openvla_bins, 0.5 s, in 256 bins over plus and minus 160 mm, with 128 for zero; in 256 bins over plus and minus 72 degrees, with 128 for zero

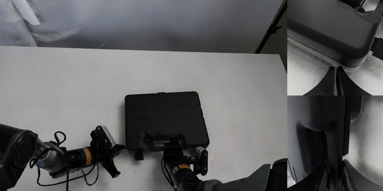R 79 173 740, -17 -28 95, 4 96 29, 17. L -74 178 756, 67 1 74, 52 70 -49, 0. Camera 747, 0 -56 -83

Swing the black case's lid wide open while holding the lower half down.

129 128 128 128 128 128 0 128 128 128 128 128 128 0
